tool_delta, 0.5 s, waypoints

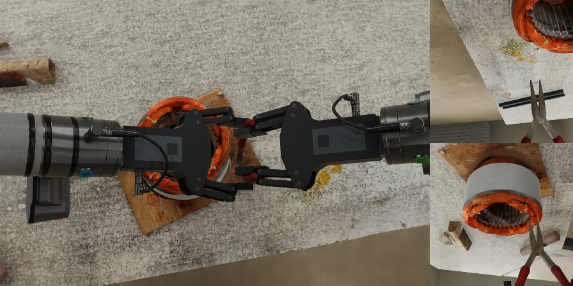R 37 524 114, -90 43 -1, 3 3 -100, 34. L 25 542 114, 89 45 5, -3 -5 100, 65. Camera 777, 0 97 23, 100 0 0

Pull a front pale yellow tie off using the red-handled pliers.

R461500603486515493507 L559497409487487491489
